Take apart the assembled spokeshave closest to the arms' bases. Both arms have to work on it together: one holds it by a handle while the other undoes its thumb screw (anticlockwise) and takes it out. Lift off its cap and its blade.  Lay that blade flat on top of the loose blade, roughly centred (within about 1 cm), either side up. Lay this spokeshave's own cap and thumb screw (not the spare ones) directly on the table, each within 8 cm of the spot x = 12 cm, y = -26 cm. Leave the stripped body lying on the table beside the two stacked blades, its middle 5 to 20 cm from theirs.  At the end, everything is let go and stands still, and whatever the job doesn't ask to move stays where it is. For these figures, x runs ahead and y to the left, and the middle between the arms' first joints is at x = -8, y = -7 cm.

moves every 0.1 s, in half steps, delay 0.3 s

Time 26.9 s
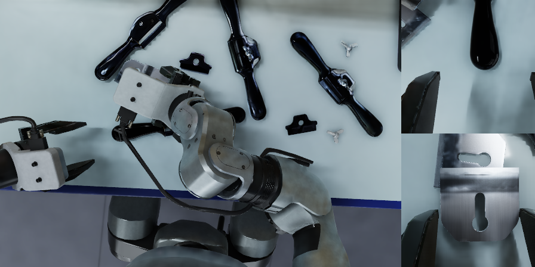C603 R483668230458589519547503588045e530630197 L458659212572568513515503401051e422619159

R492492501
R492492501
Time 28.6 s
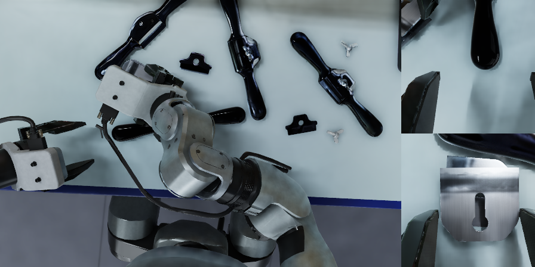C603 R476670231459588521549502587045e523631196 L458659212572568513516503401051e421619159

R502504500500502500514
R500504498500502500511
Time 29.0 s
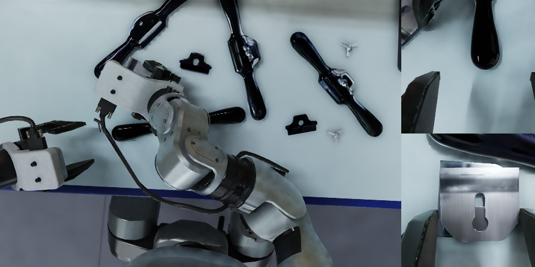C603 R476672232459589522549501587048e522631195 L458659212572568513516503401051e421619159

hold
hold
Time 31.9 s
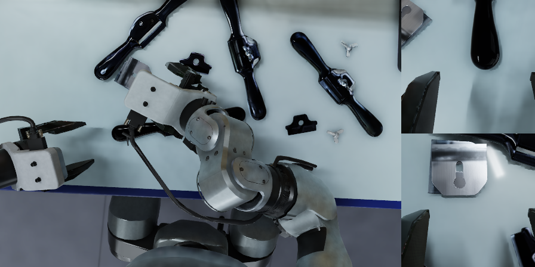C603 R484662231451584526550502587056e533632195 L458659212573568513516503401051e421619159

hold
hold
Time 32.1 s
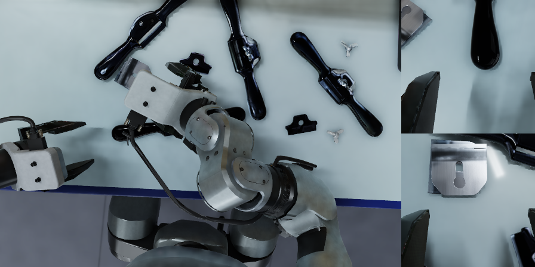C603 R484662231451584526550502587056e533632195 L458659212573568513516503401051e421619159

done
